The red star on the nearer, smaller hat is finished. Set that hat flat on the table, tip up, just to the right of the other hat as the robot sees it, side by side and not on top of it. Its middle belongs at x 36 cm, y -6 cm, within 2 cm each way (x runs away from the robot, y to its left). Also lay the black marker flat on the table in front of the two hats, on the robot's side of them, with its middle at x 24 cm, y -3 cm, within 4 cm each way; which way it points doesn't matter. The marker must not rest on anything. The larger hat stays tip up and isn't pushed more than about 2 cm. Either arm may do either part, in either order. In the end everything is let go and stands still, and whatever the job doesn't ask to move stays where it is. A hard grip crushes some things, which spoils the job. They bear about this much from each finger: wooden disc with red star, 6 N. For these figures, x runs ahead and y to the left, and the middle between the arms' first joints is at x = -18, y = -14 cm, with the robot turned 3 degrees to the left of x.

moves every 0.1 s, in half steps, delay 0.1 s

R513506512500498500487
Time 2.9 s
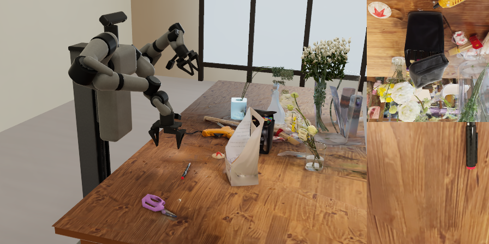C520 R487672649502600500594499467089e418586615 L518621752555581480534500594089e451620818

R527508522500494500487
R553518547500486500492
R569524562500482500500
R589530582500472500500e608540529
R597530592500464500500e613536542
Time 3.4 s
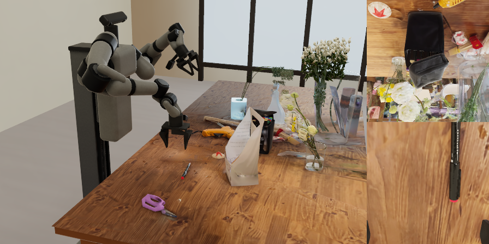C520 R497677658500600500597500476075e431593617 L518621752555581480534500594089e451620818

R606528598501458497500
R605526602501456497500
R601530597502456499500
R599530598502456499500
R596530595502462499500
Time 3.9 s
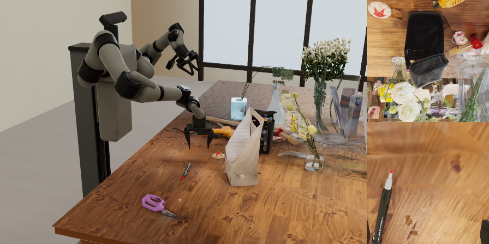C520 R522686679500600500600500510075e455603630 L518621752555581480534500594089e451620818

R590532595500468500500
R572534582501476502500
R557532571503480501500
R536524547503488501500
R524520532
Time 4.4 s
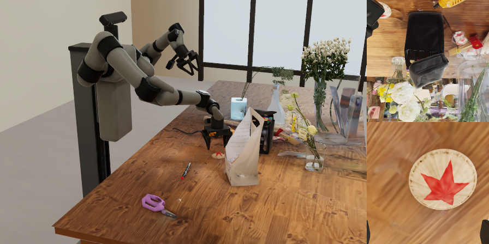C520 R540694696500600499595500531075e470611648 L518621752555581480534500594089e451620818

R512508517
R505502509
hold
hold
hold
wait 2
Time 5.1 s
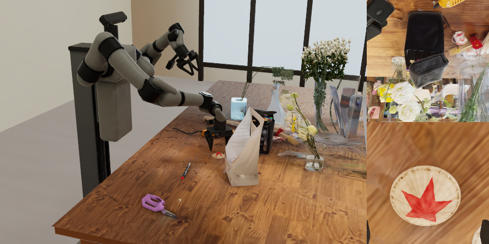C520 R543696699499600500595501532075e472613652 L518621752555581480534500594089e451620818

hold
hold
R499516504
R497532510
R496540512
R496538508
